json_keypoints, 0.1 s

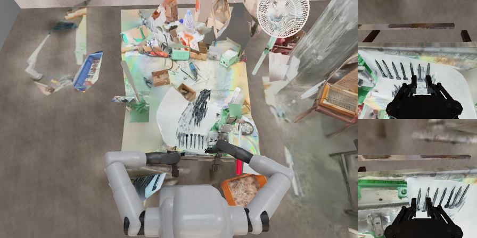R 393 -147 99, 14 22 -97, -3 98 22, 18. L 391 49 98, 33 -18 -93, 15 98 -14, 18. Camera 54 48 1408, 42 0 -91, -2 -100 -1
{"right": {"points": [376.9, -173.9, 214.6, 393.7, -165.9, 94.5, 392.5, -128.7, 102.9]}, "left": {"points": [351.2, 70.8, 209.2, 393.8, 67.4, 95.5, 388.2, 30.6, 100.7]}}

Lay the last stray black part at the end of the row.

{"done": true}
